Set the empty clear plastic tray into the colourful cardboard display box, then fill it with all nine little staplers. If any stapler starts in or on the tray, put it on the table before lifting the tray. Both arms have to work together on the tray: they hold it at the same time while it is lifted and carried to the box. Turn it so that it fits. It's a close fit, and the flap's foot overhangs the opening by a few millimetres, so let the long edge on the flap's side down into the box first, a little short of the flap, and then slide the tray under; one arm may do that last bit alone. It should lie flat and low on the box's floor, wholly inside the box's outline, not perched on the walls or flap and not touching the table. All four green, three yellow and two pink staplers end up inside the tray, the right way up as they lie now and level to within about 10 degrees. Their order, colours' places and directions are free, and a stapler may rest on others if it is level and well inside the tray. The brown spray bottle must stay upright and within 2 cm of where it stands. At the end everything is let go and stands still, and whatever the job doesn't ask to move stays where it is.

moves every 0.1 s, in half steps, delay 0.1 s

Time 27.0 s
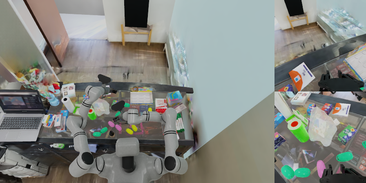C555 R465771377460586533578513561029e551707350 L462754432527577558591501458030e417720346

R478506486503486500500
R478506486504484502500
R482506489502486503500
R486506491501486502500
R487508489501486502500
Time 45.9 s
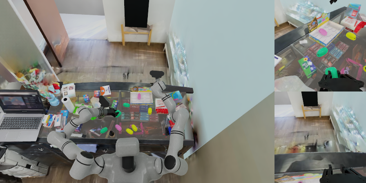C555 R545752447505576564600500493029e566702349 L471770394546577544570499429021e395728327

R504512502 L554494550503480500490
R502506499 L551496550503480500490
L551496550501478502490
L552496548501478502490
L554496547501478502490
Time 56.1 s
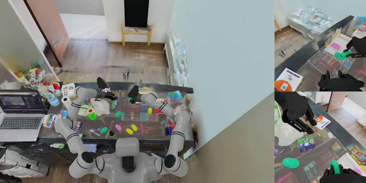C555 R499766419464580547561482577019e570710347 L465754417549577542565500424030e404715340

R572496522502536499490
R571498520502536499490
R576502519500538497490
R570510518500536497490e505512496
R565514517502534499490e503518498
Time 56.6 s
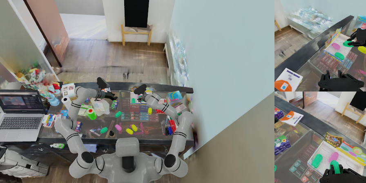C555 R518766424484580557584481551019e574709346 L465754417549577542565500424030e404715340

R536514506500522500490
R520516503500522500490
R518522504500532500490
R511522502500534497490
R501518502502536499490
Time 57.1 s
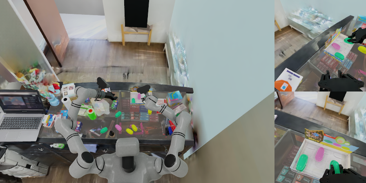C555 R526771426501580560595481524019e569712347 L465754417549577542565500424030e404715340

R496516501500536500490
R496516498499534498490
R494514499499518498504
R492514499
R498514501500500500490
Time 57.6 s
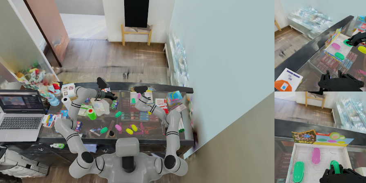C555 R526775426514581558598481502019e558714349 L465754417549577542565500424030e404715340

R498514501
R501512502500502500504
R501512502
R500512500500500500490
R500510500
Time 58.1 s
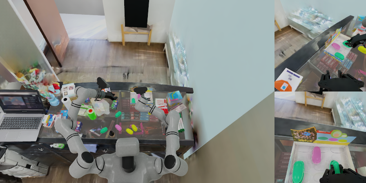C555 R526779426515581557598481502019e558715349 L465754417549577542565500424030e404715340

R500506500501500502504
hold
R501500502500500500490
hold
R500498500500498500504
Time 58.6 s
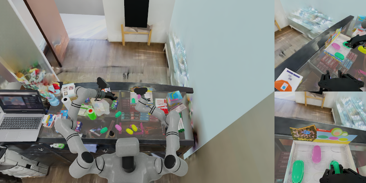C555 R526779426515580558598481501019e558716349 L465754417549577542565500424030e404715340

hold
R501500502500500500490
hold
R500500500500500500504
hold
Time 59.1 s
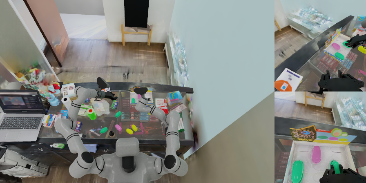C555 R526779426514580558598481502019e558716349 L465754417549577542565500424030e403716340

R499500498500500500490
R500498500500500500514 L491508474
R500498500500500500512 L481514450499502498500
R496476488498498501507 L470522438497502500500
R491452477495494504500 L468524439494500499500
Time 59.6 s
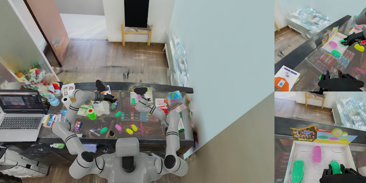C555 R526778424514581557598482503029e559715349 L462756409550576541564498423030e399719335

R485456462494492505500 L470522438
R483474446492492506500 L470522438497500500500
R479490436492492506500 L469522436496502498500
R481496437493492507500 L469524436
R479500434493490507500 L469524436497500500500
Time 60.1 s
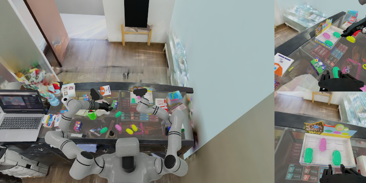C555 R520772411504585552599488512029e563712349 L456760393553576538563495422030e390725323

R480500435492492506500 L470524435496500498500
R479500436492492506500 L470524435494500499500
R479500436493490507500 L470524435
R480502435493490507500 L471522437497502500500
R480502435492490506500 L471524437496502498500
